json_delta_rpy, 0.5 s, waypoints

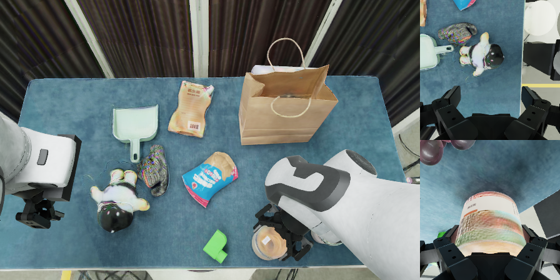R 266 -173 47, -41 41 -82, -73 -68 3, 80. L 330 248 317, 0 0 -100, -100 0 0, 85. Camera 213 -29 866, 38 2 -93, 3 -100 -1

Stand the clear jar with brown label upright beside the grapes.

{"right": {"position": {"x": 9.9, "y": -0.7, "z": -6.7}, "rotation": {"roll": 0.3, "pitch": -1.8, "yaw": -0.2}, "grip": 0.47}}
